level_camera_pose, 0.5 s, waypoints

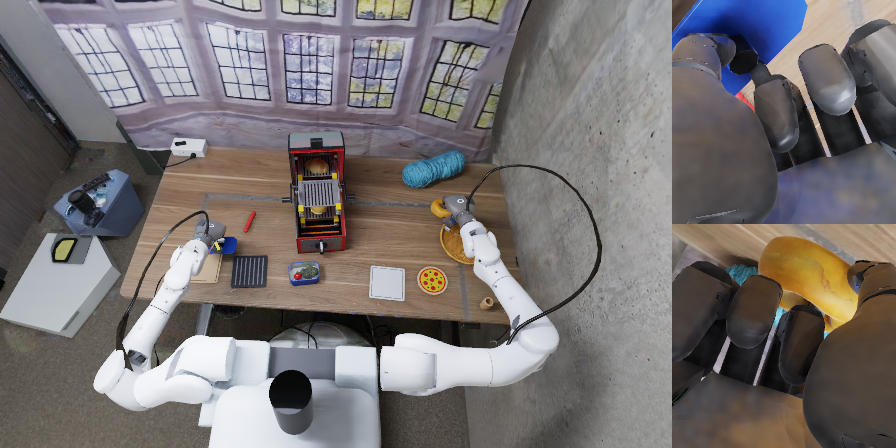R 419 1187 761, 6 96 27, -23 28 -93, 24, tips -42 -149 234, -44 -186 237, -15 -137 142, 7 -135 145, 23 -142 130. L -392 1260 670, -15 98 8, -10 -10 99, 15, tips -34 152 228, -35 179 230, -12 139 145, 10 140 147, 28 145 133. Camera 1350, 2 86 52, 100 -2 0
R605797440506596527477528407024t500500500i500500500m500500500r500500500l500500500 L402815417485598508490490599015t500500500i500500500m500500500r500500500l500500500

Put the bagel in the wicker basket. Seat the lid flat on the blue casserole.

R635815437509596528470529409000i500501500 L426813409485598508487490599000
